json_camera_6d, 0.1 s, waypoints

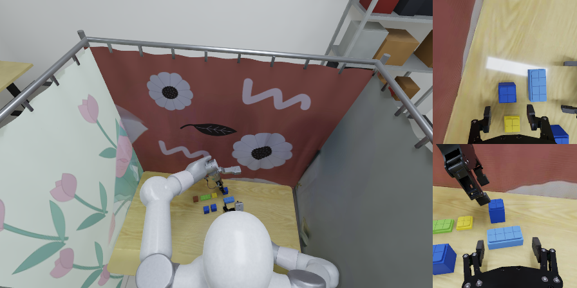R 92 361 1233, -16 -50 85, 99 -10 13, 70. L 38 262 1267, 30 55 78, 23 75 -62, 53. Camera 1230, 3 -63 -77
{"right": {"position": [0.092, 0.361, 1.233], "rotation": [-0.016, -0.860, -0.510, 0.987, -0.097, 0.131], "gripper": 0.070}, "left": {"position": [0.038, 0.262, 1.267], "rotation": [0.926, -0.365, -0.094, 0.231, 0.749, -0.621], "gripper": 0.053}}

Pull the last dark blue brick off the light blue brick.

{"right": {"position": [0.092, 0.358, 1.222], "rotation": [-0.005, -0.860, -0.509, 0.991, -0.073, 0.113], "gripper": 0.071}, "left": {"position": [0.038, 0.254, 1.257], "rotation": [0.926, -0.365, -0.096, 0.232, 0.752, -0.617], "gripper": 0.070}}
